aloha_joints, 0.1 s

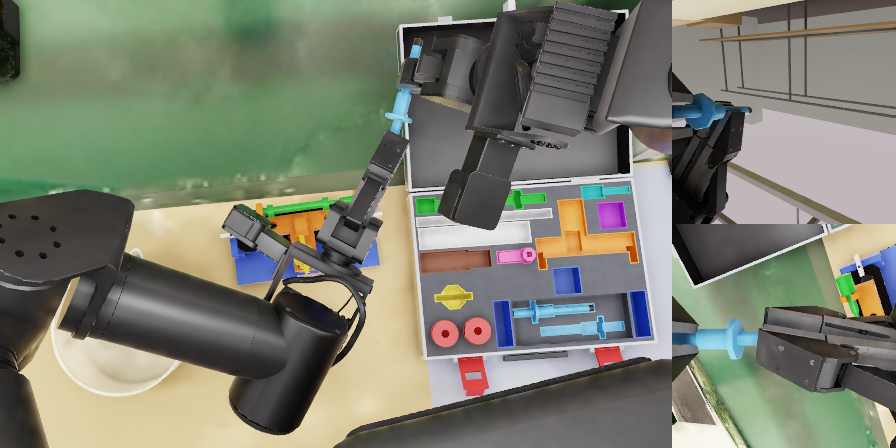R joints -89 -57 108 -132 26 18 51, 414 -84 294, 43 33 -84, 29 83 47, 9. L joints -68 18 -133 -118 -159 -62 -87, 352 -47 269, 74 -62 27, -21 18 96, 17. Camera 190 50 904, 15 -3 -99, -22 -98 0
[-1.188, 0.311, -2.313, -2.053, -2.768, -1.086, -1.522, 0.16, -1.555, -0.994, 1.877, -2.309, 0.459, 0.311, 0.891, 0.08]

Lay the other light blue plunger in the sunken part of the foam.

[-1.155, 0.363, -2.350, -2.112, -2.773, -1.114, -1.575, 0.19, -1.555, -0.994, 1.877, -2.309, 0.459, 0.311, 0.891, 0.00]
